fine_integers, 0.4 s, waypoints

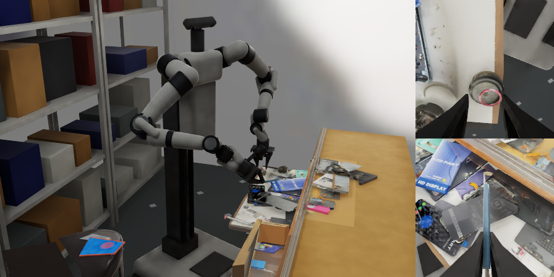R 469 -130 131, 35 68 -65, 89 -46 0, 7. L 281 164 39, 1 0 -100, -93 -37 -1, 38. Base. Camera 1298 -1429 862, -61 72 -34, 76 65 0
46911,-13046,13143,-21445,-13060,-9886,714,28090,16419,3947,-25951,17642,-67,3751,0,0,0

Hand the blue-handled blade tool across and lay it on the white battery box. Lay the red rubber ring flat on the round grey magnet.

48258,-6720,13713,-19114,-15403,-8893,0,28983,16164,7063,-25961,17831,-151,3842,-2,-1,4
